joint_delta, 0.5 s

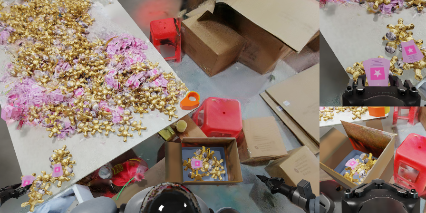R joints -137 46 96 105 37 -16 -67, 199 -479 404, 46 46 -75, 57 -81 -15, 0. L joints 17 32 75 -79 -81 -3 42, 99 735 370, 42 -2 -91, -3 -100 1, 53. Camera 78 20 1470, 42 2 -91, 5 -100 0

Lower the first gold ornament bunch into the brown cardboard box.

L520617396516497499687459
